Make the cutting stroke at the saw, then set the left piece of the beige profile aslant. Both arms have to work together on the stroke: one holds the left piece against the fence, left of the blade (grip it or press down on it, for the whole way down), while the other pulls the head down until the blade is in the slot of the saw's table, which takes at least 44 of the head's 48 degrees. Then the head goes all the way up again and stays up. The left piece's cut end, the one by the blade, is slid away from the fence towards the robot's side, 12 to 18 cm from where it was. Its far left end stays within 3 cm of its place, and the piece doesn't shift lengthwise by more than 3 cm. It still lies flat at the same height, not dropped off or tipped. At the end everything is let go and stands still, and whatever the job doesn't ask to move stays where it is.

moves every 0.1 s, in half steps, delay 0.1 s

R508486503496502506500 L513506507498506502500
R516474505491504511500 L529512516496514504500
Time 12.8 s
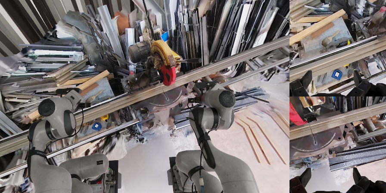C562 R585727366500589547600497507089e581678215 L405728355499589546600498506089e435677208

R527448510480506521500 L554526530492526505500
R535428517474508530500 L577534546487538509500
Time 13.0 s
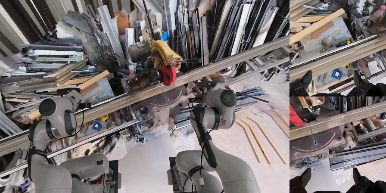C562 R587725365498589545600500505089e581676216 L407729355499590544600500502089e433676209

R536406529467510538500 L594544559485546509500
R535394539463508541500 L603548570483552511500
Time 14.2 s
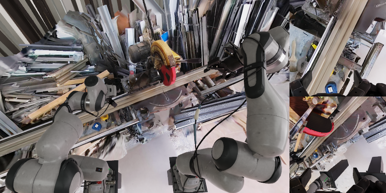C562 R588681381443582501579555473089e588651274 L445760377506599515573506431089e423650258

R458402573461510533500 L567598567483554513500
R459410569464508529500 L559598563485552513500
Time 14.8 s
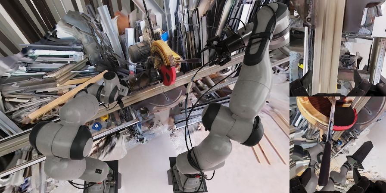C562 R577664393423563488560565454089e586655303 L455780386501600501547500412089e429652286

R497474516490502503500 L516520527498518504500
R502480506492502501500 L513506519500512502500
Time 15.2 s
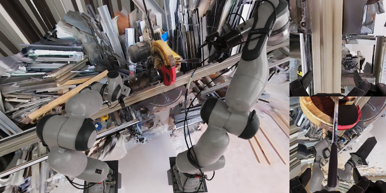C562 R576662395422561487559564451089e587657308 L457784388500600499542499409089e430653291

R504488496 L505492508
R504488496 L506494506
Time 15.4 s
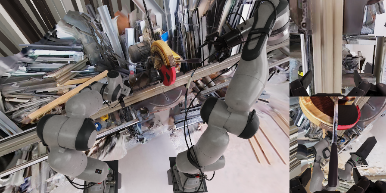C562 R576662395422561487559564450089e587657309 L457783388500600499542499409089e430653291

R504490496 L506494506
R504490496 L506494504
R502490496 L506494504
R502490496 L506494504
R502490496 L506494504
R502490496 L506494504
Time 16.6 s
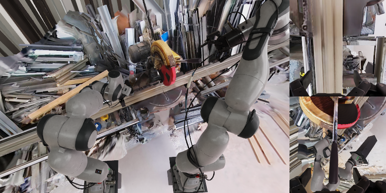C562 R577661395422561486559563450089e587658310 L457783389500600500540500408089e430653291

hold
hold
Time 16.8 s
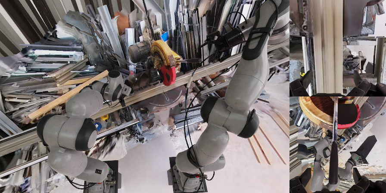C562 R577661395422561486559563450089e587658310 L457783389500600500540500408089e430653291

hold
hold
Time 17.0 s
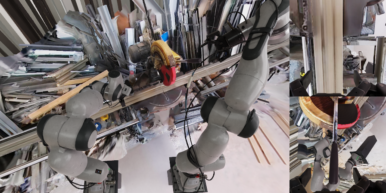C562 R577661395422561486559563449089e587658310 L457783389500600500540500408089e430653291

R490506497 L498518496
R482512495 L500534496
R467522489500500500495 L498546498
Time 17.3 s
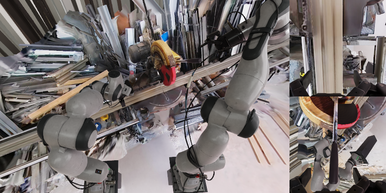C562 R577661395422561486559563450089e587658310 L457784389499600499540499408089e430654292

R453532484500500500495 L500554502
R443538482502500500490 L499548508
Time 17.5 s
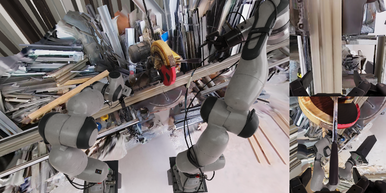C562 R575663395422561485559562449083e586657309 L457787388499600498540498408089e431655294

R438540475504500500494 L499542510
R440540473504500502489 L497532512
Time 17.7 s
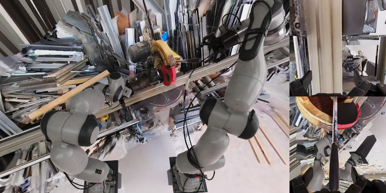C562 R571665395423562485560562449077e585656306 L457791388499600497540498408089e431655296

R442540469504500502494 L495524514506498498500
R450538472504500502489 L495518516506498498500
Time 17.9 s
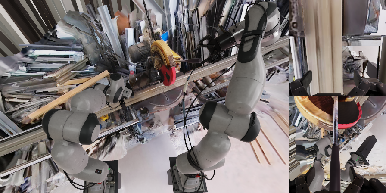C562 R568667394423562485560562449071e584654302 L457793389499600497539498408089e432656298

R456536473504500502494 L493516517506498498500
R464530477504500502490 L493514517
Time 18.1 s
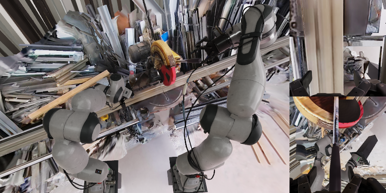C562 R565668394422561485559563449065e584653299 L457794389499600498540498408089e432656299

R471526480502500500495 L491514517
R479522482502500498491 L493514517
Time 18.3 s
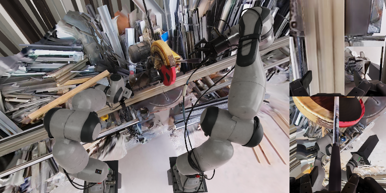C562 R564669393422560485558563449060e584653297 L457795390499600498540498408089e432657300

R485520485502500498495 L493514515
R487518487 L493514513
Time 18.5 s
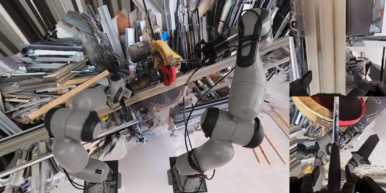C562 R563670392422560485558563449054e584653297 L457796390499600498540498408089e432657300

R487516489 L495512512
R487516489 L495510512
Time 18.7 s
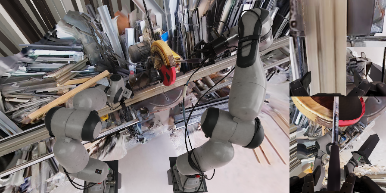C562 R564670392421560485558563449054e584652296 L457797390499600498540498408089e432657301

R487514489 L495506512
R487514489 L495504510
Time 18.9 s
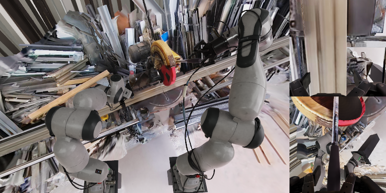C562 R563670392421560485558563449054e584652296 L457797390499600498540498408089e432658301

R489514489 L495502510
R489516491 L495502510
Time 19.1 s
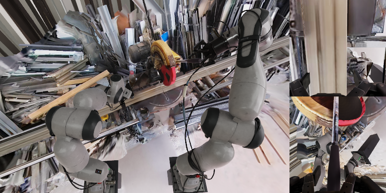C562 R563670392421560485558563449054e584652296 L457797390499600498540498408089e432658302

R489516491 L495502510
R489516491 L495502510
R489516491 L493502508
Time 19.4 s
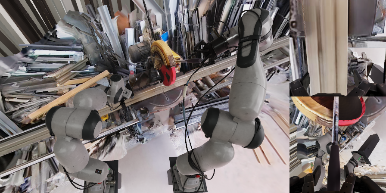C562 R563670392421560485558563449054e584652296 L457797391499600499540499408089e432658302

R489516491 L494502504
R489514489 L494500504
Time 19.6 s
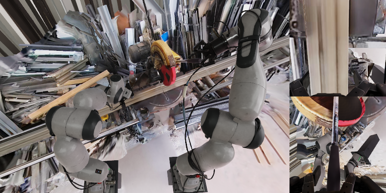C562 R563670392422561485559563449054e584652295 L457797391499600499540499408089e432658302

R491510489 L494500504
R497506492 L494500504
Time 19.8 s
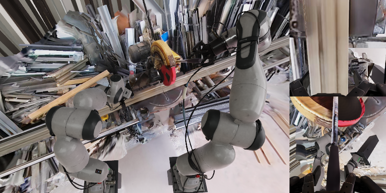C562 R562671391422561486559563450054e584652294 L457797391499600499540499408089e432658302

R500506496 L494500504
R500506500 L494500504
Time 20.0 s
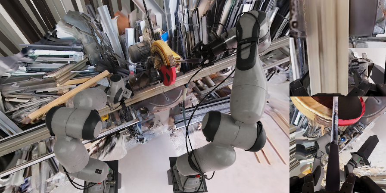C562 R562671391422561486559563450054e584652293 L457797391499600499540499408089e432658302

R500506502 L494500504
R500506502 L494500504
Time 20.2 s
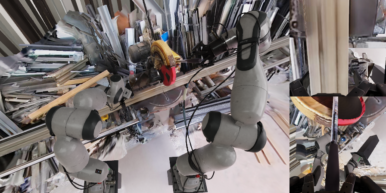C562 R562671391422561486559563450054e584652293 L457797391499600499540500408089e432658302

R500506502 L496500504
R502506502 L496498504
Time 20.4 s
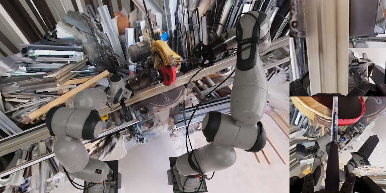C562 R562671391422561486559563450054e584652292 L457798391499600500540500408089e432658302

R502506502 L496498504
R502506502 L496498504
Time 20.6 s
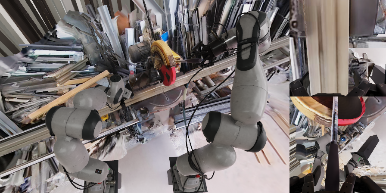C562 R562671391422561486559563449054e584652292 L457798391499600500540500408089e432658302

R502506502 L496498504
R502504502 L496498504
R502504502 L496498504
L496498504
L496498504
R500502500502500500491 L496496506500500498495
R500502500502500500491 L494496506500500498495
R500500500502500500485 L494496506500500500491
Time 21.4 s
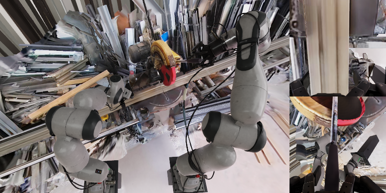C562 R562671391422561486559563449045e584652292 L456798392500600500540500408084e432658302

R500500498502498500492 L500494502
R500500498500498500487 L500494502500500500493
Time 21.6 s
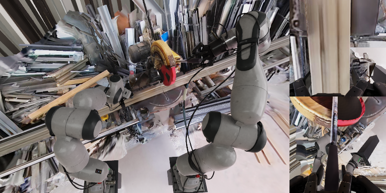C562 R562671391422561486558563449037e584652292 L456797392500600500540501408079e432658302

R500500498500498500494 L502494498
R500500498500498500489 L500494500498500500495
